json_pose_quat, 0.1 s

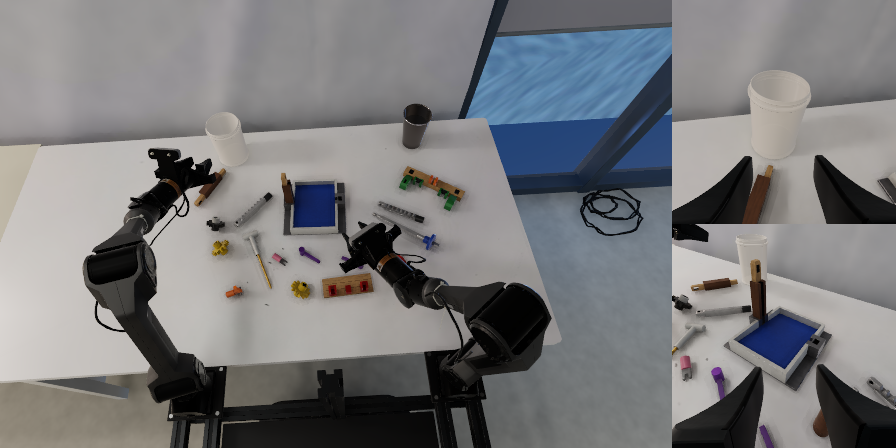R 317 -87 146, 81 46 -37, 53 -85 9, 41. L 549 316 160, 88 -28 -39, -26 -96 10, 49. Camera -124 -39 979, 49 0 -87, -5 -100 -3
{"right": {"position": [0.317, -0.087, 0.146], "rotation": [0.117, -0.787, -0.252, -0.550], "gripper": 0.041}, "left": {"position": [0.549, 0.316, 0.160], "rotation": [0.115, 0.831, -0.081, 0.539], "gripper": 0.049}}

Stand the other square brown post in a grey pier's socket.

{"right": {"rotation": [0.118, -0.787, -0.253, -0.551]}, "left": {"position": [0.548, 0.320, 0.176], "rotation": [0.116, 0.833, -0.090, 0.533]}}
